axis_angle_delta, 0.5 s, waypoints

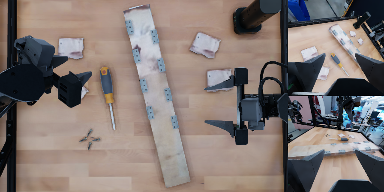R -11 -153 143, 0 95 -32, 99 5 14, 80. L 83 180 190, 36 -58 -73, -50 -78 38, 80. Camera 2 14 750, 2 0 -100, -1 -100 0

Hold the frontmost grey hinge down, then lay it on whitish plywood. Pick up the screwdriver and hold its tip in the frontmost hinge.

right position: -4.5 4.0 -2.4; rotation: -0.69 0.15 0.71 12.5
left position: -0.6 -3.1 -5.2; rotation: 0.46 0.81 0.36 37.5
